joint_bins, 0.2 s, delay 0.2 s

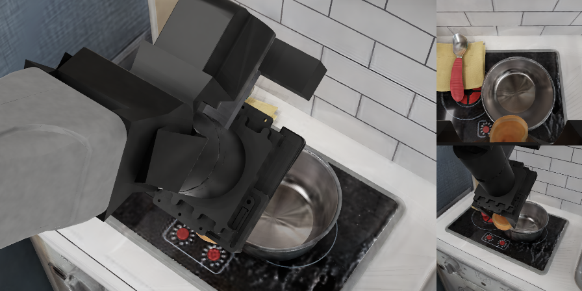R joints 1 86 55 -27 2 1, 336 3 76, 53 -2 -85, -1 -100 2, 43. Camera 102 -170 596, 46 34 -82, 60 -80 0

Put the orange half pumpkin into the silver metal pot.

126 141 130 140 127 127 129
